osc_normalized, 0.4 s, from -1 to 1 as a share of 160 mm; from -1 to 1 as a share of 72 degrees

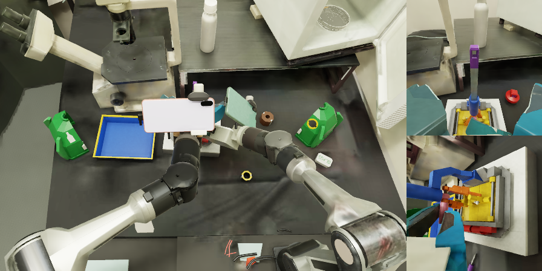R 399 -50 123, 61 53 -58, -11 -68 -73, 9. L 421 -49 237, 92 -19 -33, -20 -98 1, 9. Camera -2 10 846, 45 -10 -89, -12 -99 5

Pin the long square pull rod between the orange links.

[0.003, -0.003, -0.001, 0.002, 0.002, 0.002, 0.67, -0.003, -0.004, 0.000, -0.005, -0.002, 0.000, 0.69]
